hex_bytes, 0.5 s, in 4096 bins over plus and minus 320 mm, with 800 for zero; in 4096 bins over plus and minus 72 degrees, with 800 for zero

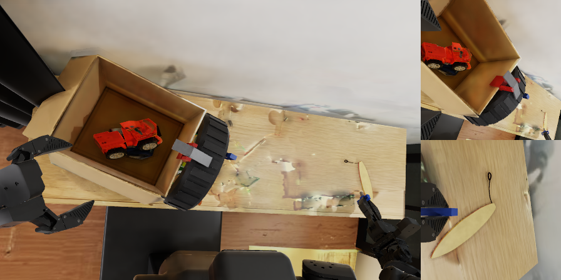R 909 963 -158, 20 74 64, 95 0 -30, 12. L -73 625 -22, 60 77 23, 36 0 -93, 108. Camera 1019, 28 96 7, 96 -28 0

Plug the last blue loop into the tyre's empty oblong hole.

88080676F8017FF801FFF800800800800800800009
